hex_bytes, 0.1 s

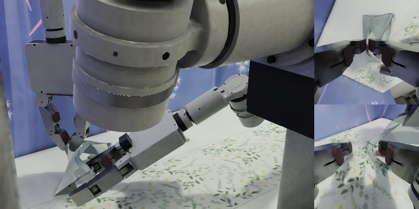R -188 549 853, -84 53 -13, -8 11 99, 100. L -227 505 970, 4 100 -1, 96 -4 -27, 18. Camera 582, 0 37 93, 100 0 0

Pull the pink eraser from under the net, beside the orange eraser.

7F78337E97CC8047F60228048048017FF8017F8D1F
